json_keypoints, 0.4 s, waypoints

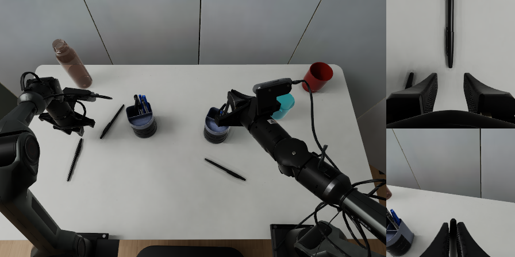R 340 -120 297, 84 36 -40, 32 -93 -18, 7. L 361 365 64, -11 4 -99, 17 99 2, 33. Camera 11 -8 863, 40 -1 -92, -3 -100 0
{"right": {"points": [238.4, -163.3, 344.4, 335.4, -107.3, 299.3, 343.8, -132.0, 294.5]}, "left": {"points": [373.9, 360.2, 183.2, 365.6, 391.4, 64.7, 356.8, 339.2, 63.4]}}

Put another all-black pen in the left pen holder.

{"right": {"points": [238.7, -107.1, 336.6, 343.3, -71.1, 289.1, 347.8, -90.6, 288.2]}, "left": {"points": [367.8, 365.7, 142.1, 351.6, 395.2, 23.8, 343.0, 342.1, 24.0]}}
